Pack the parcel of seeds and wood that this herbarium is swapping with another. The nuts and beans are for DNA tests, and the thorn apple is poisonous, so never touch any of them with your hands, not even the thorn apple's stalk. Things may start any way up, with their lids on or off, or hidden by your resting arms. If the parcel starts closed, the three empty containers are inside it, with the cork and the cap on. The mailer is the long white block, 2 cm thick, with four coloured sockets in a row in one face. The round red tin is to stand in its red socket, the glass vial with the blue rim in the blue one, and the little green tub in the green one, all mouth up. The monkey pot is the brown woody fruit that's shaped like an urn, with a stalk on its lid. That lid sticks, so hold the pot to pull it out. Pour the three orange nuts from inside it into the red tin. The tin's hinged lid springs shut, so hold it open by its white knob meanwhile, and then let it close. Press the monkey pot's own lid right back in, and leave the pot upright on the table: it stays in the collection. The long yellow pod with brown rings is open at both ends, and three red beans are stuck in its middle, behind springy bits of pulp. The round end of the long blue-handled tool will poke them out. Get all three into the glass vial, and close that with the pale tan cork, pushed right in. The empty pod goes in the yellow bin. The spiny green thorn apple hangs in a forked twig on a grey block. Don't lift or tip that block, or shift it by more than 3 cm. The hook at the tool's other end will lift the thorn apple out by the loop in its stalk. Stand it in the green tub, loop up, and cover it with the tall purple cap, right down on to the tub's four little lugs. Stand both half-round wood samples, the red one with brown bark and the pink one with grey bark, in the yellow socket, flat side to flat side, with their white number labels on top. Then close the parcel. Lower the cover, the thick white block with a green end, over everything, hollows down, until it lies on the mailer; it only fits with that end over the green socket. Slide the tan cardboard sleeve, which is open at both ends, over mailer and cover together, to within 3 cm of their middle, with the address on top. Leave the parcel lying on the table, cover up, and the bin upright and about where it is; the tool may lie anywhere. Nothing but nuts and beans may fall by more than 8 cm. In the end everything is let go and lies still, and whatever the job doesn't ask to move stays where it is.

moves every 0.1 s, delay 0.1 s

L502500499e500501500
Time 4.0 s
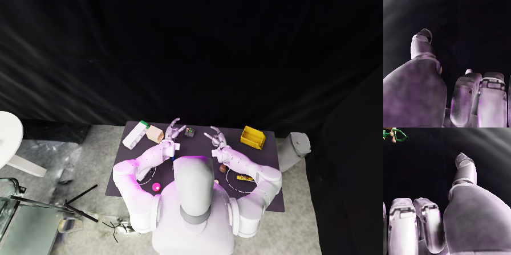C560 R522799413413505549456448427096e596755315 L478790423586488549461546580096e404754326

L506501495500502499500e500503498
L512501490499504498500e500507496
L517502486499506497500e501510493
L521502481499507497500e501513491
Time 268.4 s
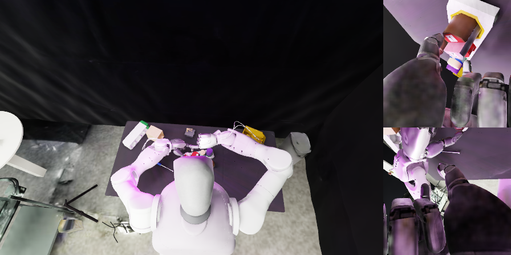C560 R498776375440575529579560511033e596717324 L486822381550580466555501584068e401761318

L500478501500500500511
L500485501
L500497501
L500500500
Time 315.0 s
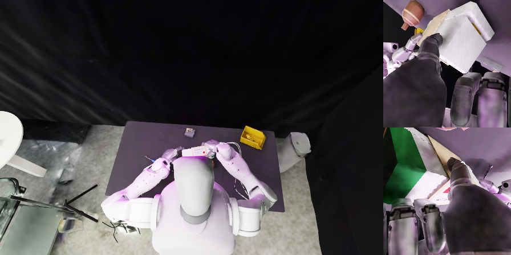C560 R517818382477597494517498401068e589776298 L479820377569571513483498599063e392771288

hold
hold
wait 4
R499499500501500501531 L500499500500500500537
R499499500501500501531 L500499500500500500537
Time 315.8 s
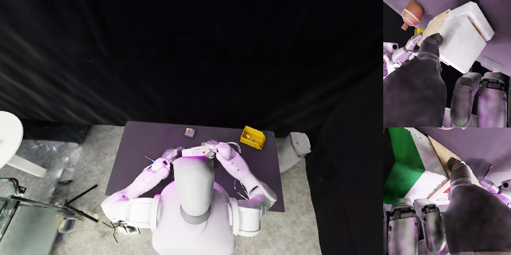C560 R516818382477597495517499401075e589776298 L479819377569571513484498599071e392771288

R499499500500500500519 L499500501500500500523
L499500501
R500478500 L500477501
R501456500 L499455501
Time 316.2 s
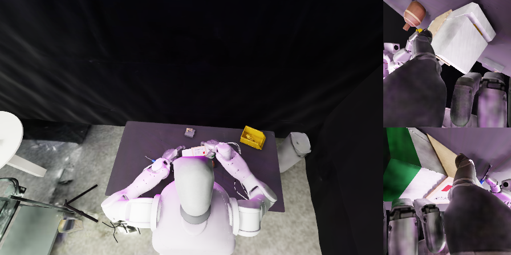C560 R516816382476597495517499401093e589776299 L479817376569571512484498599093e392770288

R501448502 L498449501
R501448501 L499449500
R500470501 L499471501
R500493501e502495505 L498493501
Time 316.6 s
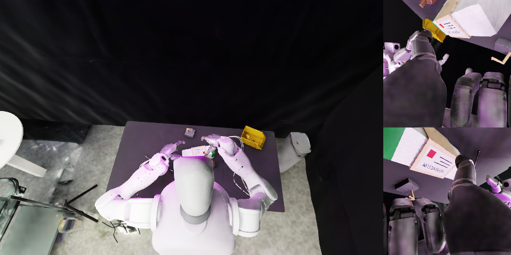C560 R517796383476597495517499401093e590774302 L479797377569571513484498599093e387765289

Re503496503
hold
hold
hold
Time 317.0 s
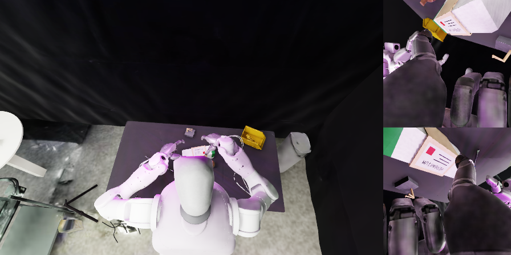C560 R517796382476597495517499401093e591773303 L479797377569571512484498599093e387764289

hold
hold
hold
hold
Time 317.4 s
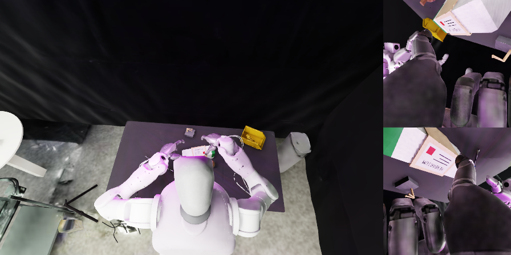C560 R517796382477597495517499401093e591773303 L479797377569571513484498599093e387764289

hold
hold
hold
hold
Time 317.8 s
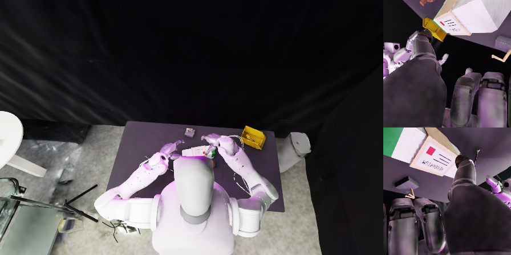C560 R517796382476597495517499401093e591773303 L479797377569571513484498599093e387764289

hold
hold
hold
hold
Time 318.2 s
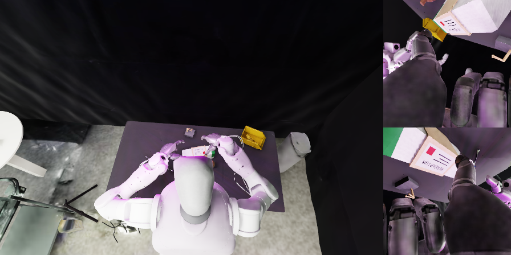C560 R517796382476597495517499401093e591773303 L479797377569571513484498599093e387764289

done
